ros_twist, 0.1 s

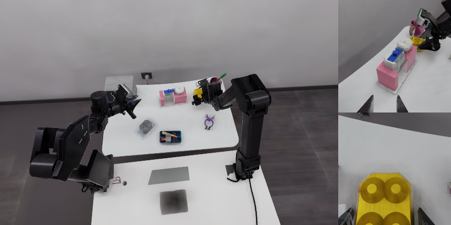R 444 -208 29, 67 23 -70, 32 -95 0, 63. L 346 127 207, 54 -77 -35, -82 -57 0, 21. Camera -115 12 931, 46 -3 -89, -10 -100 -2

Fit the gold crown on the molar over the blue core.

right_twist: {linear: {x: 0.004, y: 0.003, z: -0.006}, angular: {x: 0.03, y: 0.05, z: 0.03}}
right_gripper: {position: 0.064}
left_twist: {linear: {x: 0.002, y: 0.001, z: 0.003}, angular: {x: 0.00, y: 0.00, z: 0.00}}
left_gripper: {position: 0.022}
